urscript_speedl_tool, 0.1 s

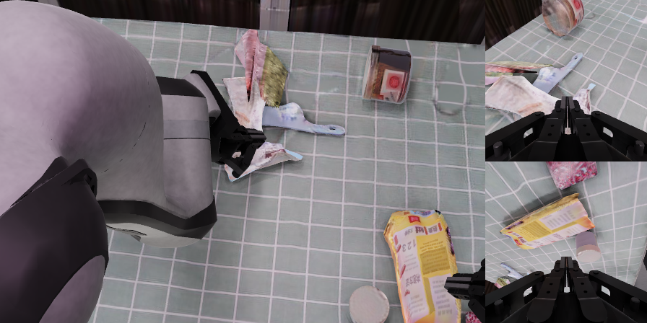R 267 771 225, -56 78 28, -42 3 -91, 1. L 15 834 466, 65 67 36, 48 0 -88, 1. Camera 890, 0 89 46, 100 0 0

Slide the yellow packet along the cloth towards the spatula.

speedl(in_tool([0.003, 0.002, 0.003, -0.01, 0.02, 0.03]), a=5) # right
rq_move(255) # right
speedl(in_tool([0.000, 0.000, 0.000, 0.00, 0.00, 0.00]), a=5) # left
rq_move(255) # left
